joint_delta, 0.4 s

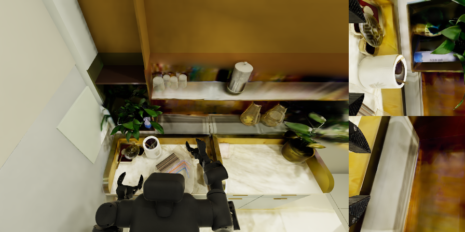R joints 5 -17 -1 -144 -22 62 0, 497 -173 225, 89 28 -37, 30 -95 1, 68. L joints 71 13 8 -148 9 -4 0, 273 232 196, 96 -14 -24, -15 -99 -3, 105. Camera -99 -36 1255, 63 -1 -77, -1 -100 0

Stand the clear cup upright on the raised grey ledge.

R333451535530403733491533
